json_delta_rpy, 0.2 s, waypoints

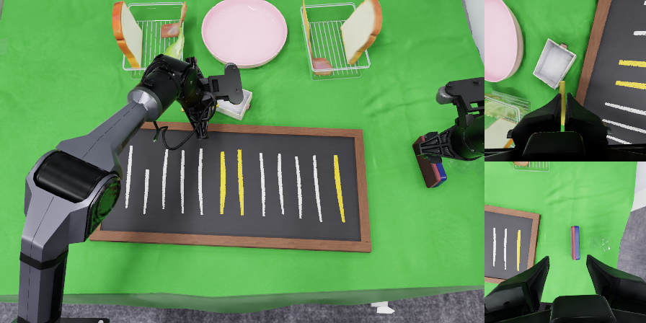R 342 -373 145, 27 2 -96, 14 -99 2, 64. L 484 73 59, 30 -16 -94, -95 -14 -28, 8. Camera 13 6 871, 39 -1 -92, -1 -100 1

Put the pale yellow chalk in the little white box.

{"right": {"position": {"x": 17.4, "y": -17.7, "z": -25.1}, "rotation": {"roll": -0.1, "pitch": 1.6, "yaw": -0.4}, "grip": 0.63}, "left": {"position": {"x": 22.7, "y": -30.5, "z": 9.9}, "rotation": {"roll": 0.5, "pitch": -4.7, "yaw": 1.0}, "grip": 0.00}}
